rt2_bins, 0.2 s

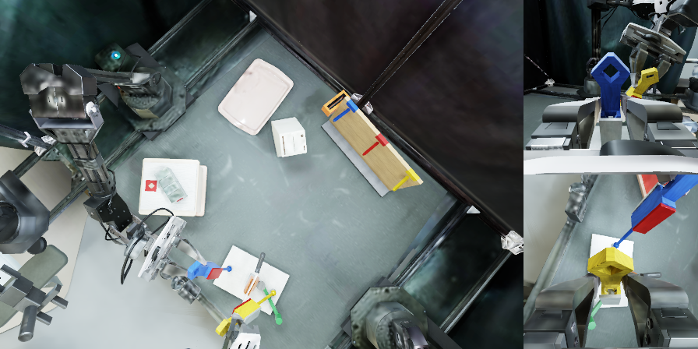R -242 -135 180, 16 49 -85, 86 35 37, 22. L -209 7 192, 26 -96 9, -97 -26 2, 22. Camera -29 -15 885, 11 10 -99, 69 -72 0

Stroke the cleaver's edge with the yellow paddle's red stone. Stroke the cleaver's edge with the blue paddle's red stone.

0 136 114 132 145 140 129 255 128 130 126 122 127 127 29
